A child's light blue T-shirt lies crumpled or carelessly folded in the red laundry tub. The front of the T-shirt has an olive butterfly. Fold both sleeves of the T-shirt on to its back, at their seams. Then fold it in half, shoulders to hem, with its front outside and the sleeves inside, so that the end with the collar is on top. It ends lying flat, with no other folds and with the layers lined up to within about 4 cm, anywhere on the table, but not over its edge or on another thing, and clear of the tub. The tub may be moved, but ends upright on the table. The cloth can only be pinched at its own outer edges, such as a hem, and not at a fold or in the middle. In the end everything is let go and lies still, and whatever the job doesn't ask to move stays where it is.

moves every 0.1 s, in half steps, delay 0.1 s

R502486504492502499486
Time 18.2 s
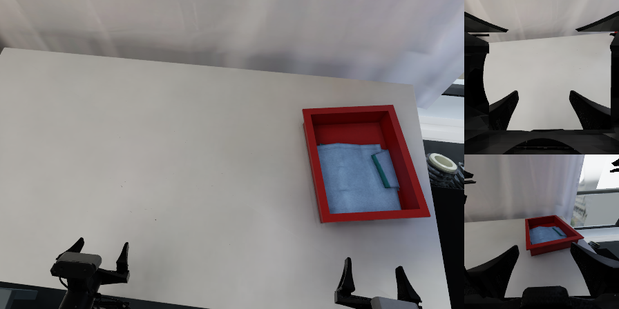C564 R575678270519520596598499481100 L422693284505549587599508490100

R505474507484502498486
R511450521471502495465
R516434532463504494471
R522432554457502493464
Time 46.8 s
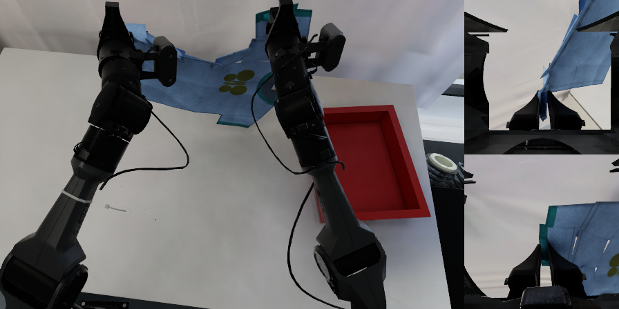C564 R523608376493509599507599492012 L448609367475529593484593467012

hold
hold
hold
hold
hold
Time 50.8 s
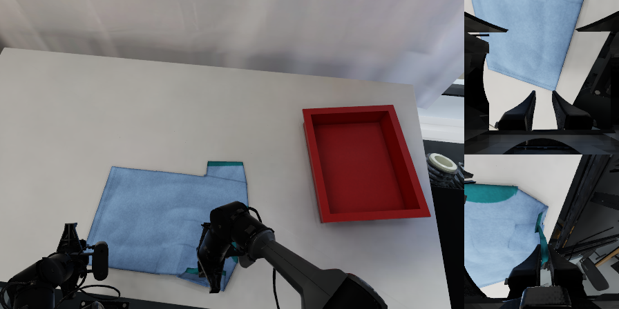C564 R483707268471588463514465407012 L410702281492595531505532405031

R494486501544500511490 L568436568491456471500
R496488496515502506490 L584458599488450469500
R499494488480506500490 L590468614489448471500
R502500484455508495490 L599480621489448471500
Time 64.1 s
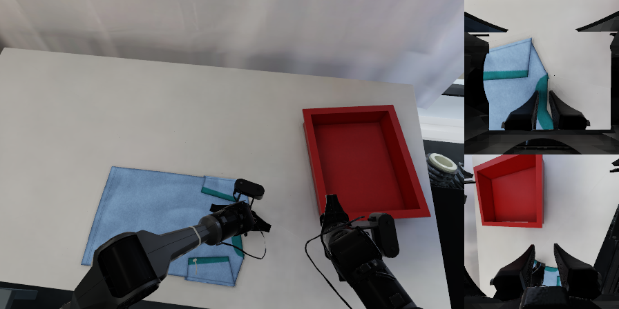C564 R557676287521593530510529405036 L506722308510596527593501464016

L500514496500502500489
L500514496500502500489
L500514496498502502489
L498512496
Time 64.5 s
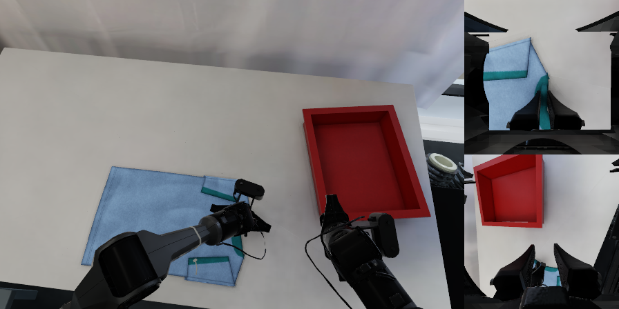C564 R557676287521593530510529405036 L507723308510596527593500464011

L498510496
L498504498
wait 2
L496476498504500502490
L492448499508498501490
L480402500517496504490
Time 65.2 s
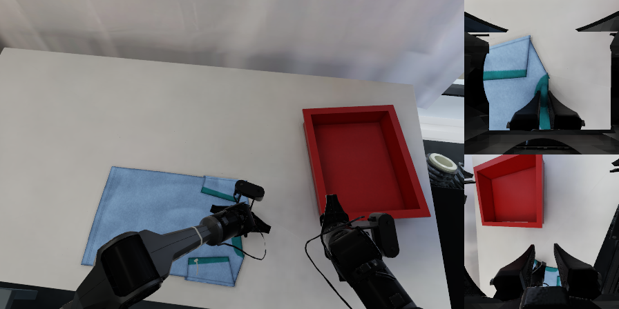C564 R557676287521593530510529405036 L507723308509596527593501463011

L466364504523494503490
L445346509527490509490
L429344510528486515490
L407354513526480519490
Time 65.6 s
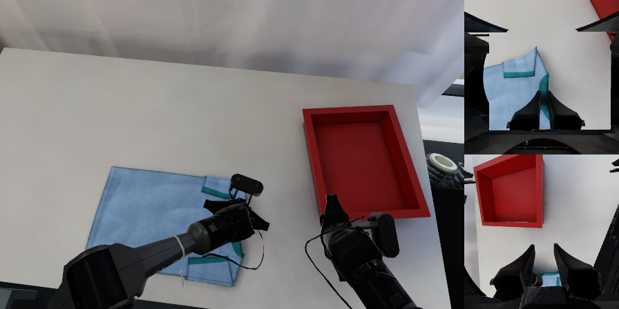C564 R557676287521593530510529405036 L502703308506592538593508465011

L395358516524478519490
L382368520526478517490
L372376521526478515490
L352402523522480516490
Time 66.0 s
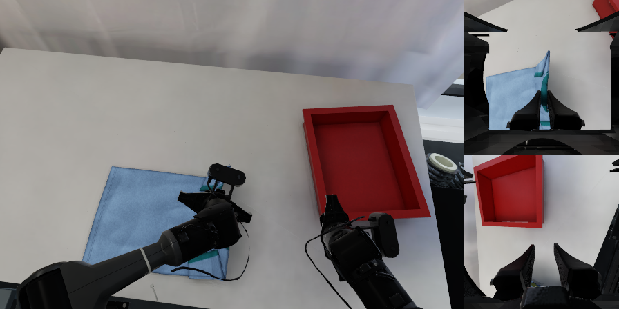C564 R557676287521593530510529405036 L486681310493586550594522475011

L336426525518480516490
L328456524513478521490
L328474524507478523490
L335512521502480520490
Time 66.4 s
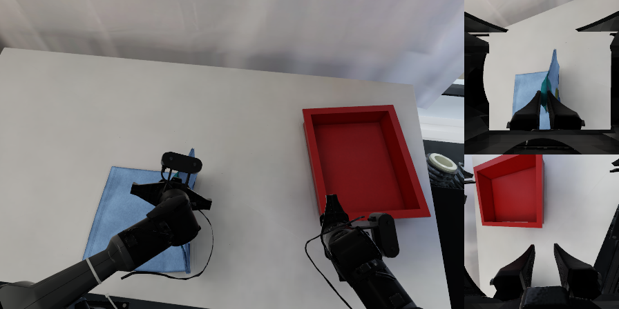C564 R557676287521593530510529405036 L461671313480581556594532488011

L341542519500484516490
L365578518502492502490
L385598520503498492490
L402604520503502477490
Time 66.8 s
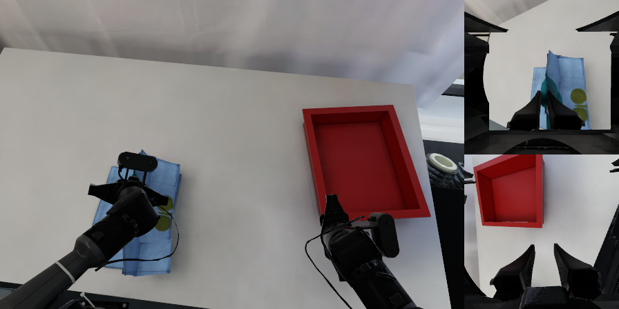C564 R557676287521593530510529405036 L435680315468580551592539497011

L410602519502502468490
L418590520502504464490
L425582517502502462490
L449556514502502466490
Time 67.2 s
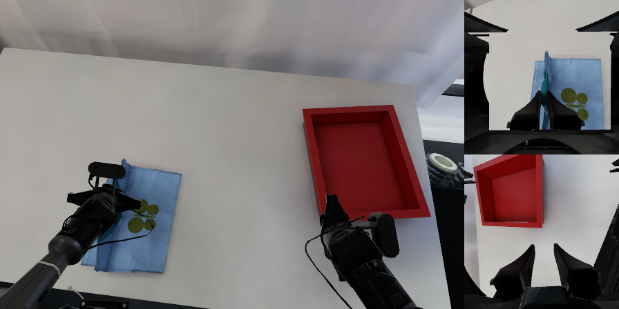C564 R557676287521593530510529405036 L418698317481585550597524496011

L469530512502500470490
L483514510503500471490
L485510508500500470490
L479514509499498460490
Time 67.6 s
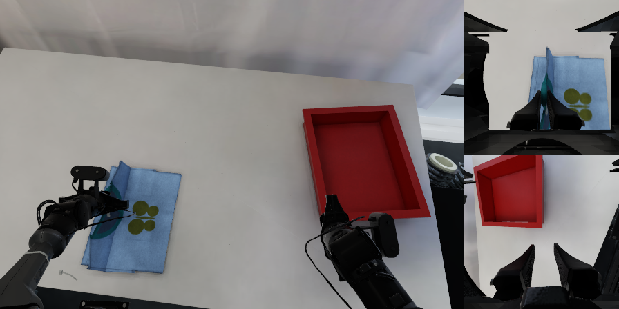C564 R557676287521593530510529405036 L413705318497587548600506495011

L473516509496498448490
L469516514496500436490
L467516514497500426490
L471510513498502436490
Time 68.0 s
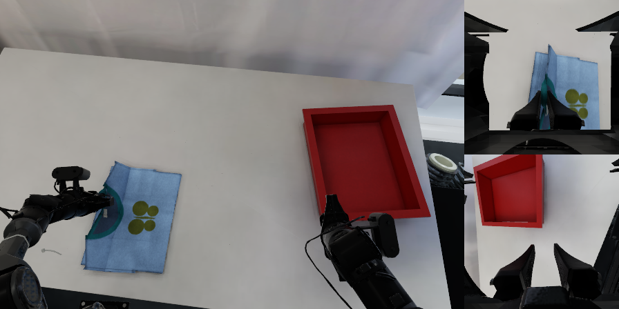C564 R557676287521593530510529405036 L406711319521587545597477498011

L479504511500502448490
L491496507502502470519
L499492506504502483519
L501490506503500494514
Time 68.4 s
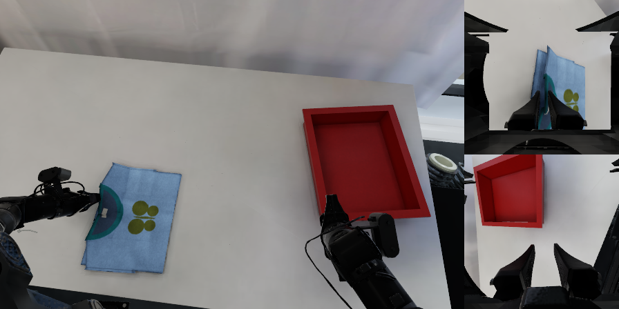C564 R557676287521593530510529405036 L403714319543580542588453499021

L501490506
L499490506
L499490506
L499492506
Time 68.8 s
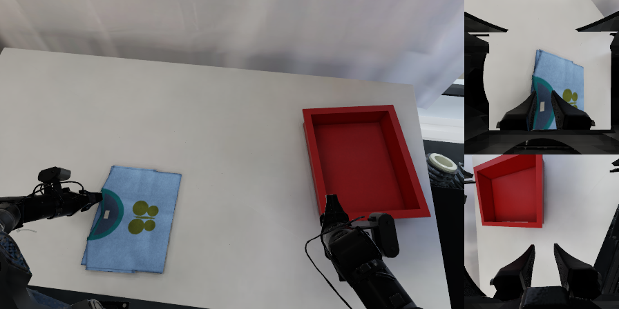C564 R557676287521593530510529405036 L403713320544579543588452498028

L483482494
L466472484
L442442483500500500506
L426416487500502502506
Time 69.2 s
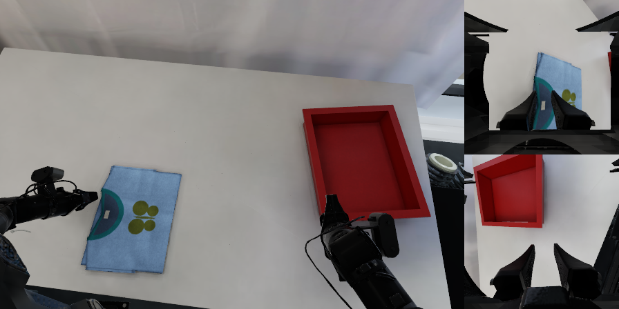C564 R557676287521593530510529405036 L399710319545577544587450499030

L430398500498502502505
L441394511
L461414515496500502500
L478432515
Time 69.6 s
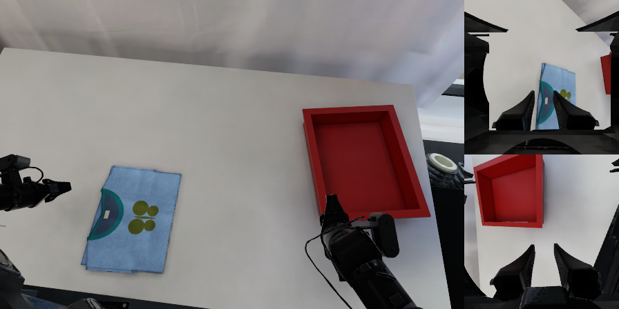C564 R557676287521593530510529405036 L388694321545577545587451498035

L489464507
L496484500
L500496496
L500500496
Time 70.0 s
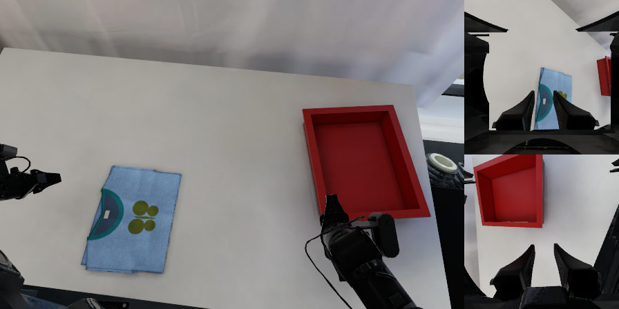C564 R557676287521593530510529405036 L385688323545577545587450499035

hold
hold
hold
hold
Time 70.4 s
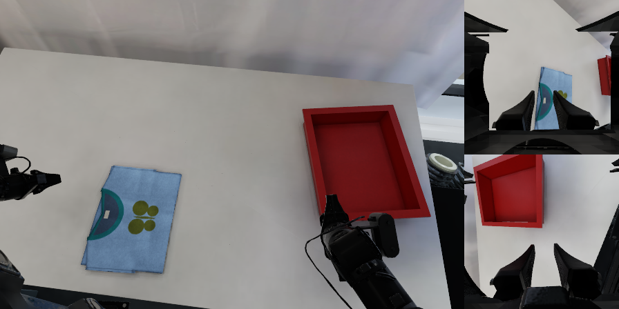C564 R557676287521593530510529405036 L385688323545578544587451499035

hold
hold
hold
hold
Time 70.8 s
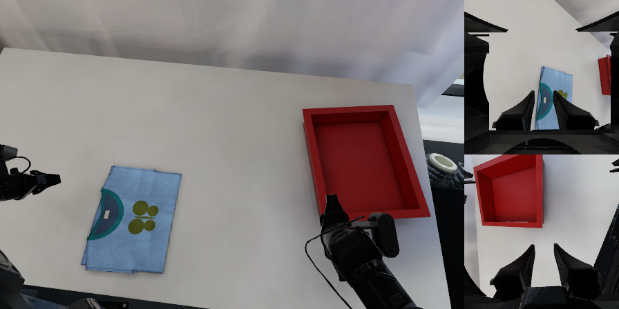C564 R557676287521593530510529405036 L385688323544578544587451499035

hold
hold
hold
hold
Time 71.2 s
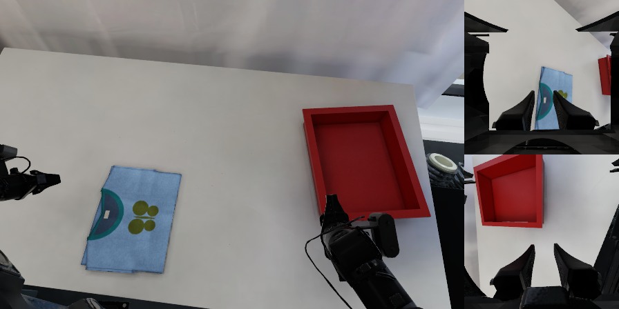C564 R557676287521593530510529405036 L385688323544578544587451499035

hold
hold
hold
hold
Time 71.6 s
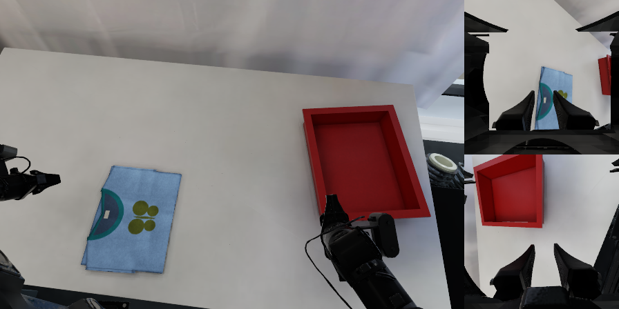C564 R557676287521593530510529405036 L385688323544578544587451499035

hold
hold
hold
hold
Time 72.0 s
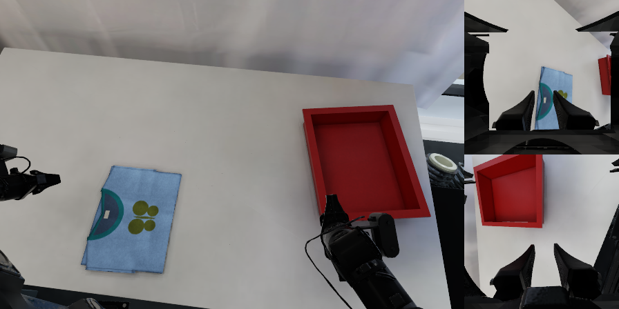C564 R557676287521593530510529405036 L385688323544578544587451499035

done
